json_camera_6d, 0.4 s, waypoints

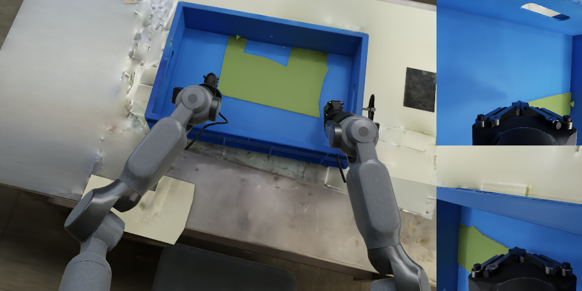R 323 -112 1209, 2 -32 95, -2 95 32, 0. L -14 -187 1235, 11 -31 94, 15 -93 -32, 0. Camera 1137, 0 -33 -94
{"right": {"position": [0.323, -0.112, 1.209], "rotation": [1.000, 0.022, -0.016, -0.016, 0.949, 0.316], "gripper": 0.000}, "left": {"position": [-0.014, -0.187, 1.235], "rotation": [-0.982, -0.178, 0.061, 0.149, -0.934, -0.323], "gripper": 0.000}}

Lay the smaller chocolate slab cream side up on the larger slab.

{"right": {"position": [0.322, -0.133, 1.134], "rotation": [1.000, 0.022, -0.014, -0.016, 0.948, 0.317], "gripper": 0.000}, "left": {"position": [-0.015, -0.209, 1.159], "rotation": [-0.982, -0.177, 0.062, 0.148, -0.934, -0.325], "gripper": 0.000}}
